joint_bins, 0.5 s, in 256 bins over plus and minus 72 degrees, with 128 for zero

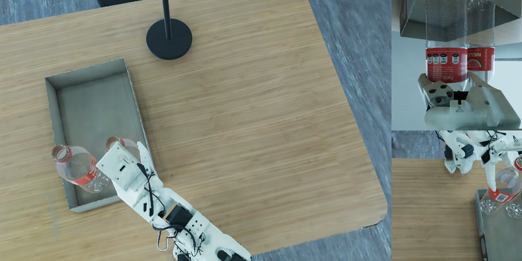R joints -37 -86 63 43 -88, 155 106 176, 76 56 -34, -59 80 0, 61. Camera -19 18 810, 30 -9 -95, -25 -97 1

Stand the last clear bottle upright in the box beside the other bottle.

128 138 132 114 128 122
